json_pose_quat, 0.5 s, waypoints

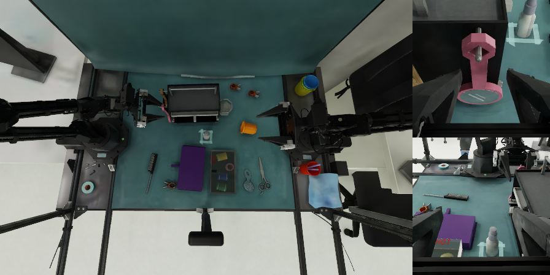R -8 -182 271, -3 99 -11, 100 3 2, 67. L 101 191 126, 2 -91 -42, -100 -3 1, 44. Camera -154 5 783, 21 -1 -98, 1 -100 1
{"right": {"position": [-0.008, -0.182, 0.271], "rotation": [0.475, -0.515, -0.537, -0.469], "gripper": 0.067}, "left": {"position": [0.101, 0.191, 0.126], "rotation": [0.378, 0.608, -0.584, 0.383], "gripper": 0.044}}

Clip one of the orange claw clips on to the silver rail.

{"right": {"position": [-0.009, -0.182, 0.272], "rotation": [0.475, -0.514, -0.538, -0.470]}, "left": {"position": [0.117, 0.201, 0.188], "rotation": [0.361, 0.578, -0.583, 0.443]}}
